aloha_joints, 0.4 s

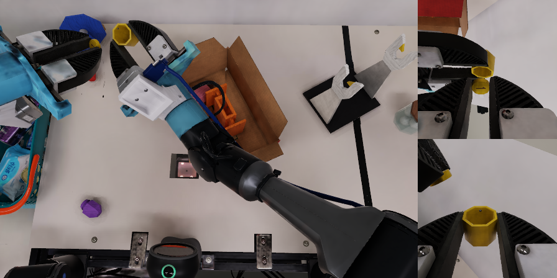R joints 49 105 -65 19 -42 -45, 404 112 279, 79 60 9, 49 -72 49, 34. L joints 5 73 -68 -57 54 -104, 363 161 308, 65 -61 -45, 71 69 10, 17. Camera 110 -32 700, 27 1 -96, 1 -100 -1
[0.088, 1.282, -1.190, -0.991, 0.944, -1.815, 0.19, 0.857, 1.824, -1.128, 0.336, -0.736, -0.783, 0.36]

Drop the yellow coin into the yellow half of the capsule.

[0.088, 1.282, -1.190, -0.991, 0.944, -1.813, 0.00, 0.892, 1.877, -1.138, 0.323, -0.798, -0.715, 0.00]
